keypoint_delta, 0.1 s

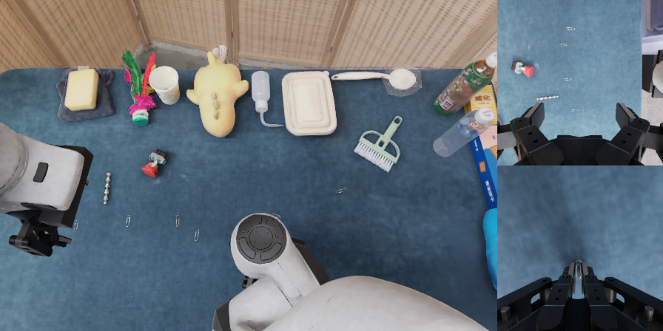R 18 807 78, 0 100 0, -28 0 -96, 7. L -269 529 128, 1 100 -1, -12 -1 -99, 85. Camera 834, 0 93 36, 100 0 0

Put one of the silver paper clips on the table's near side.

R500500500499500495502500504
